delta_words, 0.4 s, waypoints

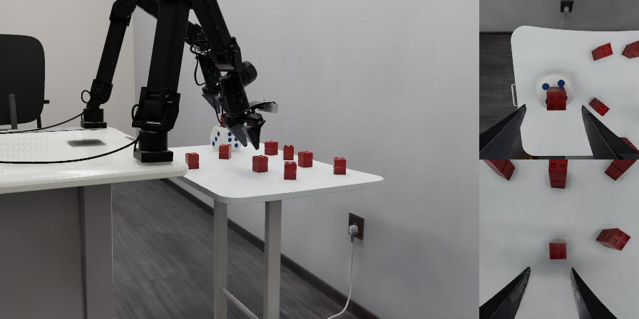R 29 214 1404, 30 94 17, 49 0 -87, 56. L -53 156 1743, 29 95 14, 41 1 -91, 82. Camera 290, 0 18 98, 100 -1 0

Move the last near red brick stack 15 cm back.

R left 120 up 15 away 19 tipnear 1 cw 5 open 1 L left 41 up 62 away 4 cw 3 open 1
